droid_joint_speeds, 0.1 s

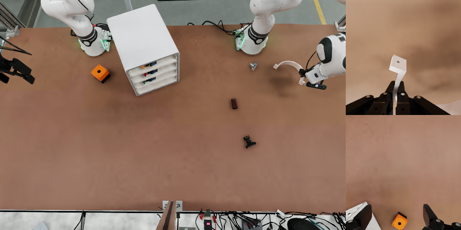R joints 6 0 -2 -83 0 85 6, 547 -492 511, 4 0 -100, -4 -100 -1, 84. L joints 11 3 20 -149 23 133 28, 273 772 77, -38 10 -92, -25 -97 -1, 8. Camera 859 32 1049, -33 -2 -94, 0 100 -2

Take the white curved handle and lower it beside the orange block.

[0.05, 0.09, 0.05, 0.04, 0.03, -0.08, 0.22, 0.05, -0.12, -0.27, -0.16, 0.01, -0.18, -0.39, -0.29, 1.00]
